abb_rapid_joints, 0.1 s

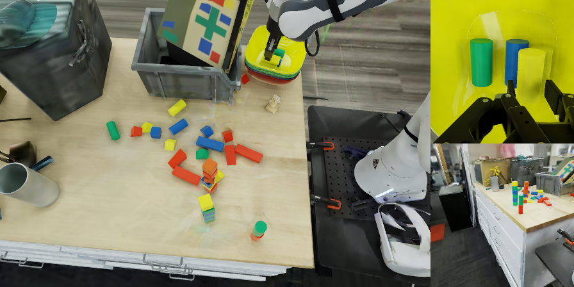R joints -21 0 -23 -136 -1 143 -27, 377 -363 110, 6 -9 -99, 31 95 -6, 40. Camera 508 364 824, 4 -45 -89, -100 -8 0
MoveAbsJ [-20.9,0.3,-22.8,-136.4,-1.2,142.7,-26.6], vmax, fine, tool0;
g_MoveTo 40.2;

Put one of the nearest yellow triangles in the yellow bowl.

MoveAbsJ [-18.9,-6.1,-21.1,-135.1,-4.9,134.2,-15.6], vmax, fine, tool0;
g_MoveTo 50.9;
